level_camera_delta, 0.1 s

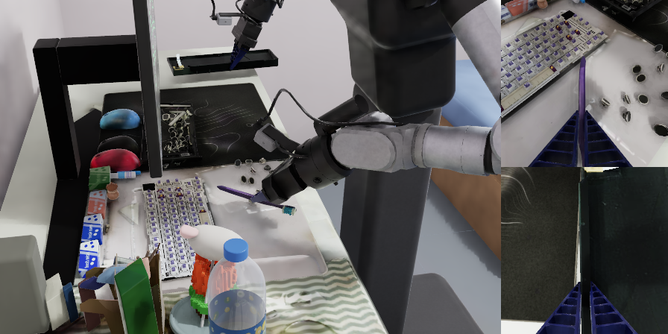R -60 634 1705, -49 86 -12, -26 0 97, 12. L 8 643 991, -66 63 41, 53 0 85, 9. Camera 688, 0 50 87, 100 0 0

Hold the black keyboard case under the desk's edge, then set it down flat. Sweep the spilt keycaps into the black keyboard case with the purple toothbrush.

R531501492500489499488 L488500510499511501491
